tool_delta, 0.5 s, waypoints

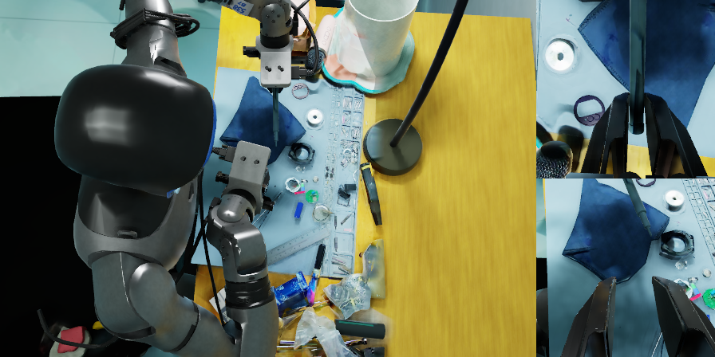R -21 819 245, 19 67 71, 96 0 -27, 26. L 13 855 411, 2 92 -40, -100 2 0, 10. Camera 915, 0 96 27, 100 0 0

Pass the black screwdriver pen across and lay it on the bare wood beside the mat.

R500500500500500500501 L395579464517494448490
